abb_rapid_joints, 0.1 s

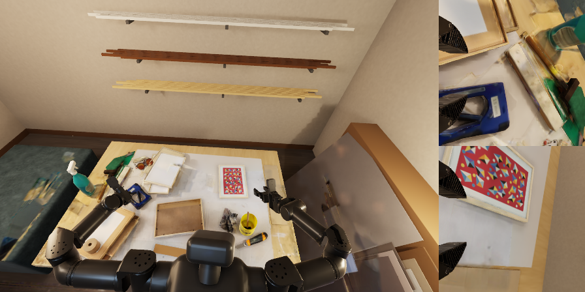R joints -73 -72 88 -105 -90 19 -18, 585 -296 124, 75 23 -62, 28 -96 -1, 60. L joints -67 91 -77 -103 136 14 63, 442 589 137, 34 44 -83, 77 -64 -2, 57. Camera -122 -14 1241, 70 1 -71, 5 -100 4
T_ROB_R: MoveAbsJ [-73.2,-72.1,88.4,-105.0,-90.2,19.0,-17.9], vmax, fine, tool0;
T_ROB_R: g_MoveTo 60.0;
T_ROB_L: MoveAbsJ [-66.8,90.7,-76.9,-102.6,135.7,13.5,62.7], vmax, fine, tool0;
T_ROB_L: g_MoveTo 56.8;

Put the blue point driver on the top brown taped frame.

T_ROB_R: g_MoveTo 59.8;
T_ROB_L: MoveAbsJ [-65.9,80.0,-77.9,-95.7,134.1,4.9,66.8], vmax, fine, tool0;
T_ROB_L: g_MoveTo 50.8;
